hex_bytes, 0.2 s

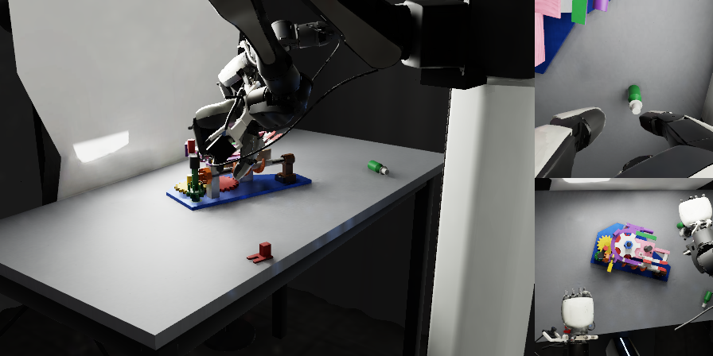R -57 335 1623, 10 99 11, -75 1 66, 32, tips -12 -101 80, -12 -43 86, -23 -74 14, -41 -74 7, -58 -73 -5. L -76 364 1169, 3 97 26, -82 -13 55, 26, tips 12 -98 78, 13 -46 77, 18 -72 14, 35 -73 4, 53 -71 -3. Camera 492, 0 31 95, 100 0 0

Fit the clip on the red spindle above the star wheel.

75185D8AE8067DC7E59C68008008008008008008008008008008008008008008008A86AE82C8358908E2A69800800800800800800800800800800800800800800800
